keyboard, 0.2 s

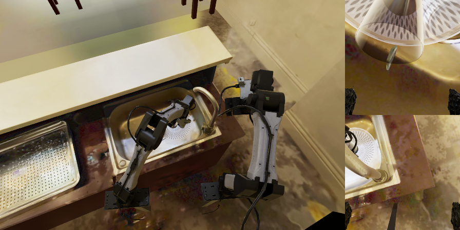R 257 655 407, -2 88 48, 100 -1 8, 94. L -38 990 559, -40 83 40, -53 15 -84, 89. Camera 963, -1 87 49, 100 2 0

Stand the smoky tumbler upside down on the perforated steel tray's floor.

L> d11 f10 w4 k2 e4 j1 x1
